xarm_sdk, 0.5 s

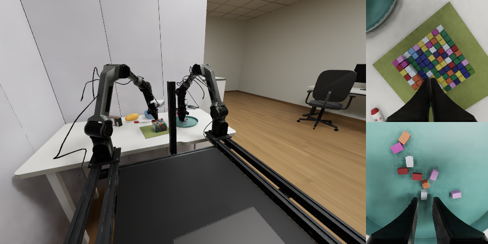R 339 -204 29, -3 -1 -100, -96 -26 3, 18. L 294 8 91, -10 -23 -97, -87 49 -3, 0. Camera -613 165 442, 85 -34 -39, -37 -93 0
right.set_servo_cartesian([338.8, -203.9, 28.9, 178.1, -0.4, -74.7])
right.set_gripper_position(152)
left.set_servo_cartesian([294.1, 7.7, 90.6, -178.5, -14.3, -119.6])
left.set_gripper_position(0)

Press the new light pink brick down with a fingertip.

right.set_servo_cartesian([340.1, -206.0, 18.4, 178.7, -0.3, -74.6])
right.set_gripper_position(156)
left.set_servo_cartesian([295.0, 7.2, 81.8, -178.7, -14.5, -119.1])
